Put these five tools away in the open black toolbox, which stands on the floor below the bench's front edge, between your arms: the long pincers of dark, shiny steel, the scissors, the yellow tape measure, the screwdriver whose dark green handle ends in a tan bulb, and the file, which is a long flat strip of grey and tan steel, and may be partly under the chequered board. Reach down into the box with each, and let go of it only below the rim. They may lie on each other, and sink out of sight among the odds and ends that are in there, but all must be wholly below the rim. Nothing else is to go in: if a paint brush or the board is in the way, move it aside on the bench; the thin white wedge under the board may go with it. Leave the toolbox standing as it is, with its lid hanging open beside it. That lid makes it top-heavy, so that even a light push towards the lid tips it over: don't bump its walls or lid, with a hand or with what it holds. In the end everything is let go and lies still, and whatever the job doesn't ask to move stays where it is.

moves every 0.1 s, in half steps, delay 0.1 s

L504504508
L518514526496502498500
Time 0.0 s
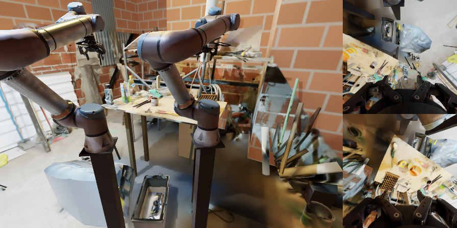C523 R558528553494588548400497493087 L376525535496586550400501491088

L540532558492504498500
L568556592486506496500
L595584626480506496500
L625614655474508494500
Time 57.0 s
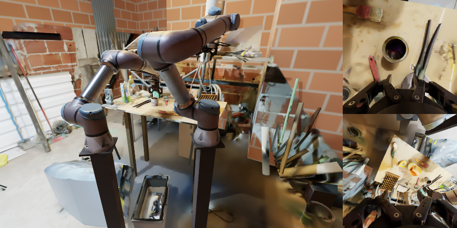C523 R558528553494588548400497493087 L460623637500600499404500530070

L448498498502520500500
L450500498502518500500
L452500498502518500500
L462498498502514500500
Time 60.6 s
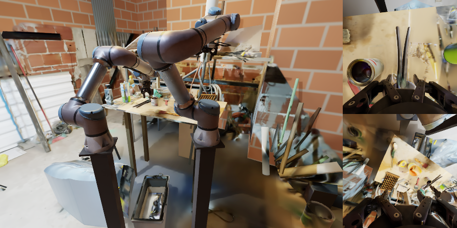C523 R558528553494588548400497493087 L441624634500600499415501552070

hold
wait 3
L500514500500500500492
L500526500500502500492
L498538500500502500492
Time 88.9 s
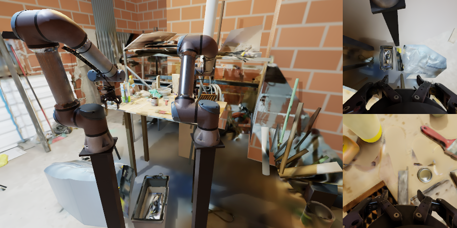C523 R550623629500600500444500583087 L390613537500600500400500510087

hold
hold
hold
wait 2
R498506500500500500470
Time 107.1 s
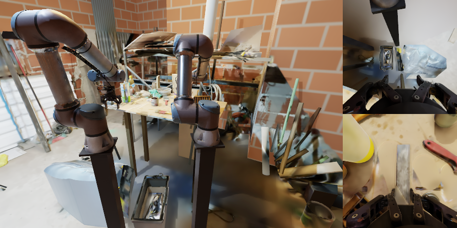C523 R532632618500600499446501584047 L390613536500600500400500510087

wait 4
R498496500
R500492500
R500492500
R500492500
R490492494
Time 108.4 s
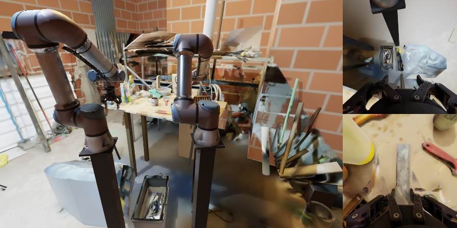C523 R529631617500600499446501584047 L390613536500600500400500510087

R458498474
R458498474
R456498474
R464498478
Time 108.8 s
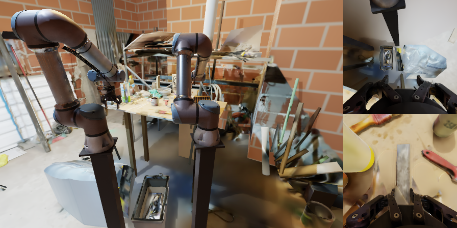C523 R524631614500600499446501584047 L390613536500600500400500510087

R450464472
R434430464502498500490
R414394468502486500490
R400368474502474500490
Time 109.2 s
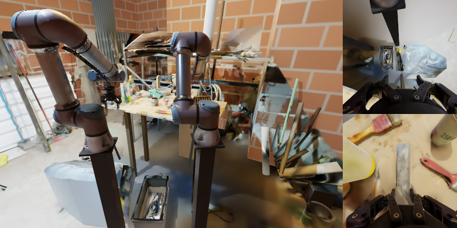C523 R518626611500600500446500584047 L390613536500600500400500510087

R418390482502476500490
R442420490502480500490
R466452494500488500490
R482476498500494500490
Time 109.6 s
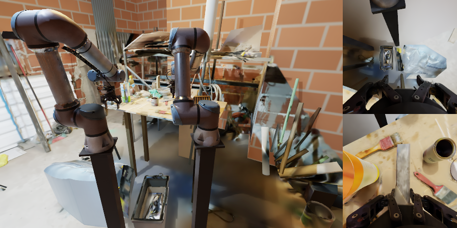C523 R509614609500600500438500579047 L390613536500600500400500510087

R492488498
R496494500
hold
hold
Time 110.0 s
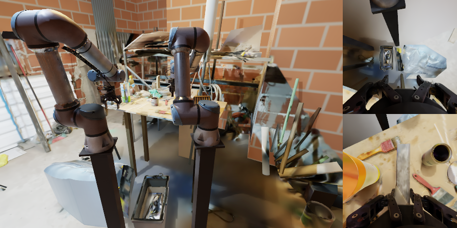C523 R508612608500600500437500578047 L390613536500600500400500510087

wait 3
R484502488500496500490
R440506454502486498490
R378512397502472498490
R315518327504456498490
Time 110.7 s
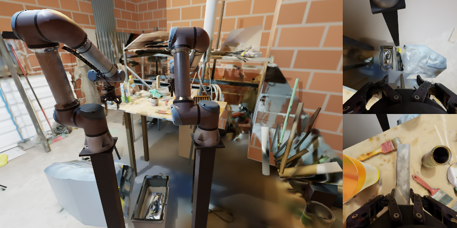C523 R503612606500600501435499576047 L390613536500600500400500510087

R341516343504460498490
R313522285504448498490
R363518333504460498490
R343524271504448498490
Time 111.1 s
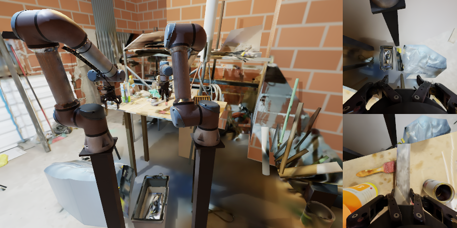C523 R481614584500600502422499562047 L390613536500600500400500510087

R385520321504460498490
R373526257504448498490
R409522310504460500490
R405528254504450500490
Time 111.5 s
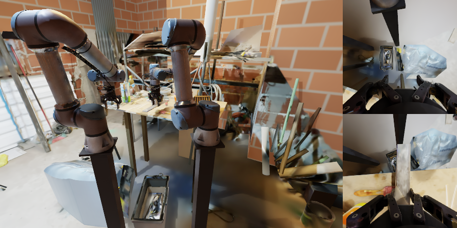C523 R464617556500600504410498544047 L390613536500600500400500510087

R435522310502462500490
R439528268504454500490
R455530252504450500490
R471524298504460500490
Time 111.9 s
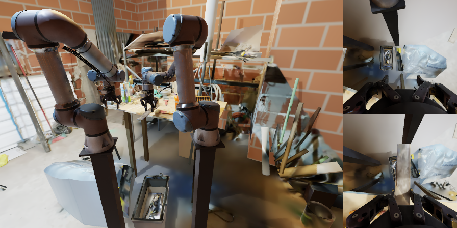C523 R457620533498600505404497529047 L390613536500600500400500510087

R483524308504460500490
R495520352504470500490
R500514398502478498490
R502510436502486498490
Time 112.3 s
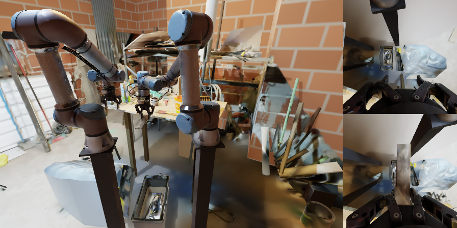C523 R454623510497600506401496513047 L390613536500600500400500510087

R502506466500492498490
R502504484
R502502492
R502502496
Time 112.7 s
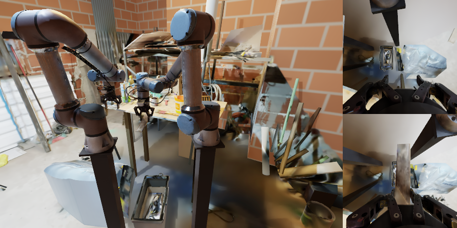C523 R454623507497600506401497511047 L390613536500600500400500510087

R504502498
hold
hold
hold
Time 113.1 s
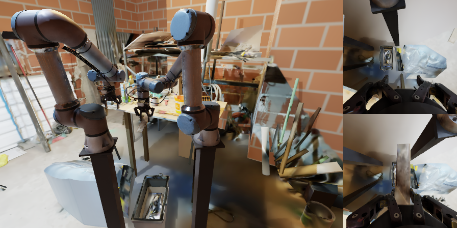C523 R455623507498600506401497510047 L390613536500600500400500510087

hold
R496506502
R486526500
R472556498
R456594492
R442632484
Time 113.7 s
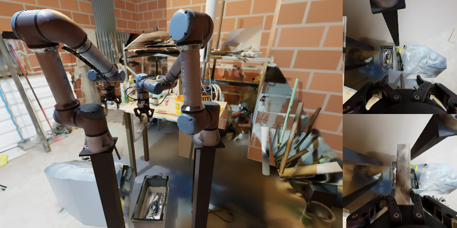C523 R453627507498600506401497510047 L390613536500600500400500510087

R434668472
R434702456
R442728438
R456746422500500498490
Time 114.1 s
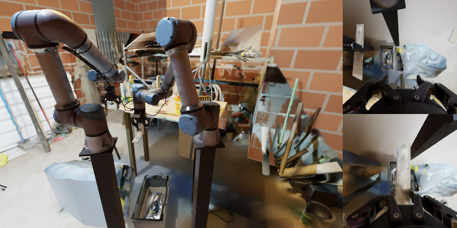C523 R445648503498600506401497510047 L390613536500600500400500510087

R472694434
R486696422
R502696412
R516704400
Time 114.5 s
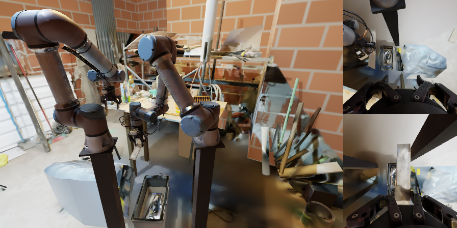C523 R442673495499600506401498510047 L390613536500600500400500510087

R530702396
R540684398
R542654412
R538614432
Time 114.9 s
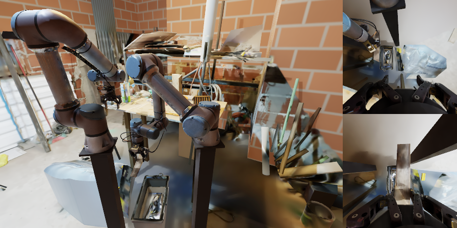C523 R445696483499600506401498510047 L390613536500600500400500510087

R526574454
R516542472
R508522486
R504512492
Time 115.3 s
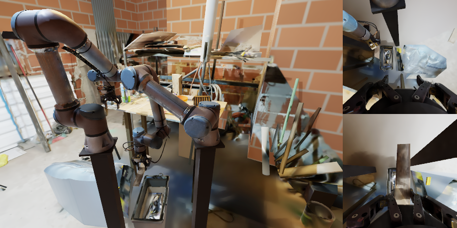C523 R449705478499600506401498510047 L390613536500600500400500510087

R502506496
R500504498
hold
hold
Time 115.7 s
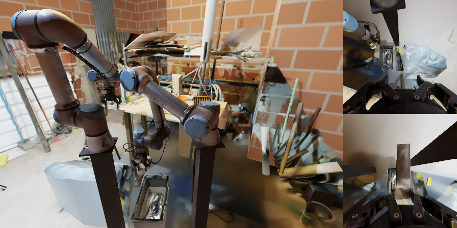C523 R449706477499600506401498510047 L390613536500600500400500510087

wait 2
R496508506
R488532520502500498490
R476570544504500498490
R466616570506498498490
R462664596510498498490
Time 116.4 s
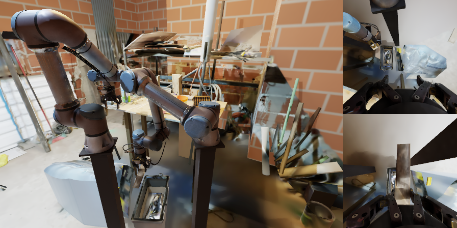C523 R447711480499600507401499510047 L390613536500600500400500510087

R465708614512498498490
R475744624514500500490
R488696598512500500490
R504714596512500498490
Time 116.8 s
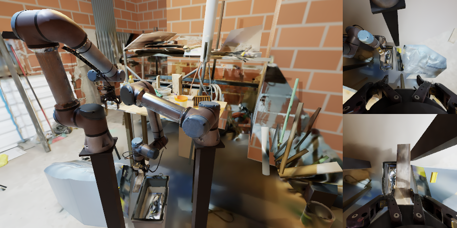C523 R442738495500599513400498509047 L390613536500600500400500510087

R524726590514500498490
R544748586514500496490
R542698566512500498490
R556698556512500498490
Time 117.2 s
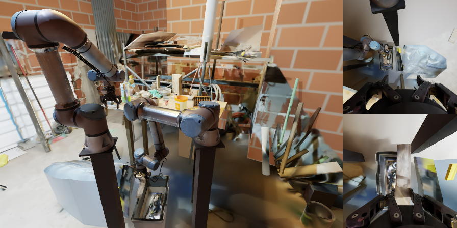C523 R445765505500598518400499509047 L390613536500600500400500510087

R566686544512500496490
R572680536510500496490
R572660526510500496490
R560624516508500498490
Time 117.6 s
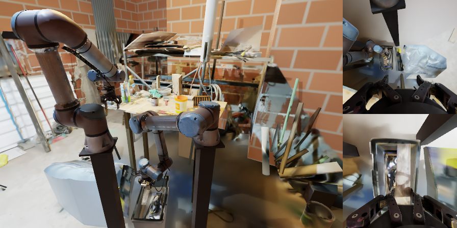C523 R452784509502598522400500509047 L390613536500600500400500510087

R542580510
R526546506
R514524504
R508510502
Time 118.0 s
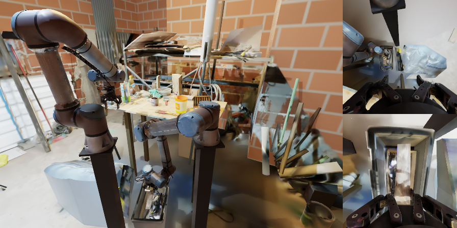C523 R457794510502597524400500509047 L390613536500600500400500510087

R504504502
hold
hold
hold
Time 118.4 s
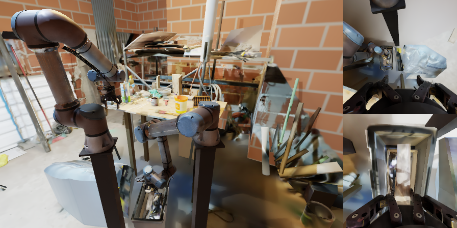C523 R457795510502597524400500509047 L390613536500600500400500510087

hold
R500506500498500500490
R498514500
R498522502496500500490
R498530500
R500534498494500500490
R500534498494500500490
R500534498494500500490
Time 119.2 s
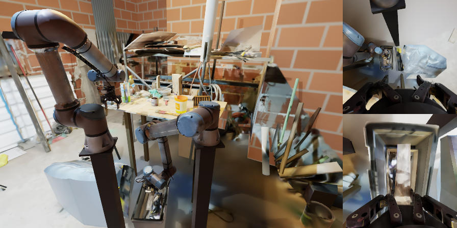C523 R457798511502597523400500509047 L390613536500600500400500510087

R500534498494500500490
R498534498494500502490
R498536498
R498534498494500502490
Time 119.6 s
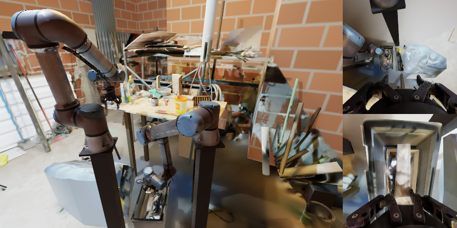C523 R458802511502598521400500509047 L390613536500600500400500510087

R498534498
R500534498
R500534498494500500490
R500534498
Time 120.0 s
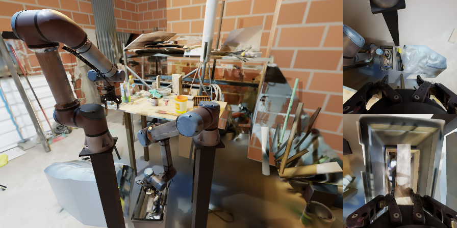C523 R457806511502598519400500509047 L390613536500600500400500510087

R498536500494500500490
R498536500494500500490
R498536500494500502490
R498534498494500502490
